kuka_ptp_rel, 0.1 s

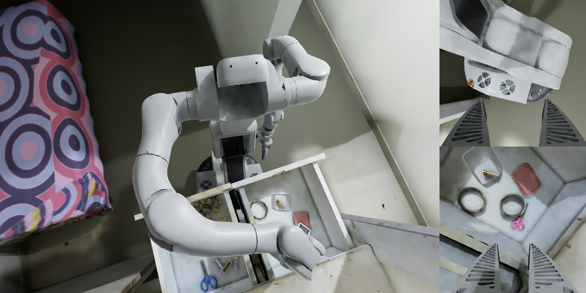R joints 30 -9 -110 -95 26 -36 64, 261 88 190, 23 3 -97, 69 70 18, 61. L joints 155 -4 -4 -111 72 -6 -22, -214 184 -268, 37 -15 -92, -90 -31 -31, 119. Base. Camera 20 -102 1055, -23 3 -97, 14 99 0

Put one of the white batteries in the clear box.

R: PTP_REL {A1 1.16, A2 -2.53, A3 -0.62, A4 -0.88, A5 -1.30, A6 5.29, A7 1.30}
R: GRIP(62.9)
